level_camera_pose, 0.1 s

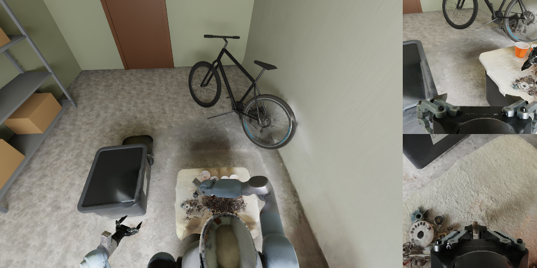R -71 1327 563, -32 92 23, 60 1 80, 10. L -413 1118 329, 26 56 79, 95 0 -32, 103. Camera 1356, -1 74 67, 100 1 0
R482832391468592523560501580010 L397779332526556579595500468103

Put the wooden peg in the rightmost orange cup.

R492821393471593524570503571000
